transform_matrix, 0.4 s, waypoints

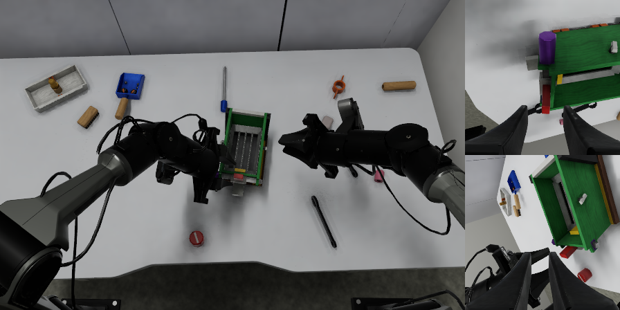R 316 -103 201, 37 74 -56, -40 -41 -82, 17. L 282 17 135, 9 -52 -85, 96 -16 21, 37. Camera 9 2 853, 40 0 -92, -1 -100 -1
right matrix: 0.836 -0.404 0.370 0.316 -0.528 -0.412 0.743 -0.103 -0.148 -0.816 -0.558 0.201; gripper: 0.017
left matrix: 0.247 0.965 0.092 0.282 0.836 -0.163 -0.524 0.017 -0.491 0.206 -0.847 0.135; gripper: 0.037

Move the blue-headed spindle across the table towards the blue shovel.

right matrix: 0.836 -0.406 0.370 0.316 -0.529 -0.411 0.743 -0.103 -0.150 -0.816 -0.558 0.201
left matrix: 0.289 0.952 0.104 0.287 0.836 -0.198 -0.511 0.036 -0.466 0.234 -0.853 0.169; gripper: 0.017
